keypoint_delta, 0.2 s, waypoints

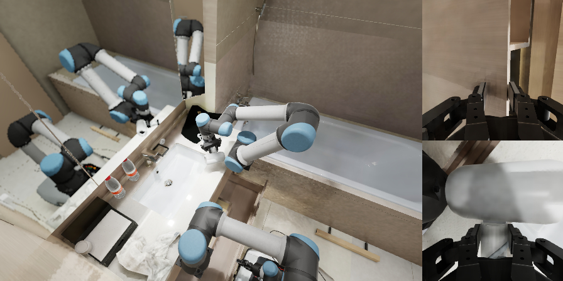R 18 996 791, 22 98 4, -93 22 -28, 33. L 193 1503 255, -77 50 39, -45 -86 23, 29. Camera 1742, 0 75 66, 100 0 0

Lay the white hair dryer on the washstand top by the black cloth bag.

R508503520467507482527492504 L500500500497496501502504499
